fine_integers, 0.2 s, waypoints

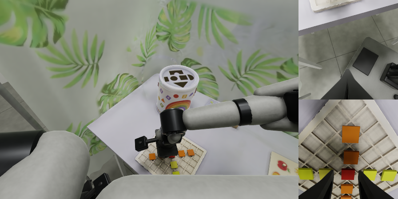R 323 -1 55, 1 -1 -100, 99 12 1, 35. L 185 189 26, 38 -60 -71, -84 -54 0, 0. Base. Camera 66 58 619, 69 0 -72, 0 -100 0
32302,-145,5484,20736,23435,7,3466,18514,18859,2553,22848,-12566,9411,0,0,0,0

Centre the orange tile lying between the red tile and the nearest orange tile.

32923,235,5417,20828,23497,-116,3467,18489,18849,2535,22857,-12544,9395,0,-3,1,-8
